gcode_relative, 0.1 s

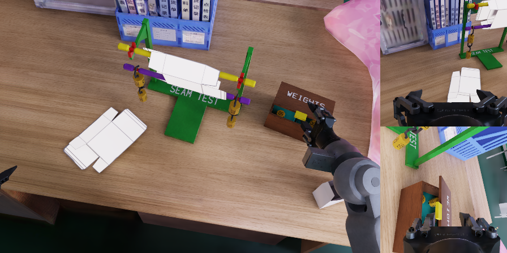R 610 -200 155, 76 31 -57, 63 -12 77, 45. L 305 478 259, 77 -28 -57, -35 -94 -1, 102. Camera 92 -6 1163, 38 8 -92, 21 -98 0

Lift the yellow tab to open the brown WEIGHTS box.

T1 G91 G1 X3.3 Y-0.7 Z4.5 A0.3 B1.2 C0.0 S44.3
